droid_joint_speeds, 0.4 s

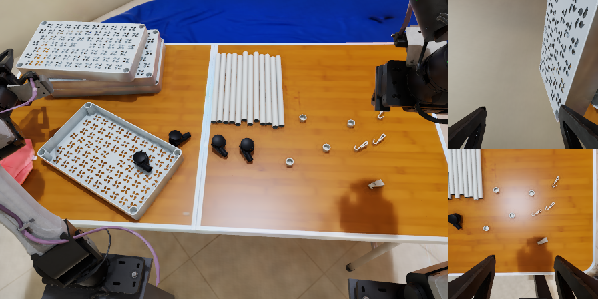R joints 21 78 87 -76 8 19, 282 -224 278, 40 1 -92, 1 -100 -1, 56. L joints 45 121 52 68 41 88, 431 589 162, 100 7 -1, -1 -5 -100, 68. Camera -73 2 704, 49 9 -87, 10 -99 -5

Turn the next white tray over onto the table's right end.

[0.00, 0.00, 0.00, 0.00, 0.00, 0.00, 0.38, 0.04, 0.04, 0.06, -0.01, 0.05, 0.08, 0.25]
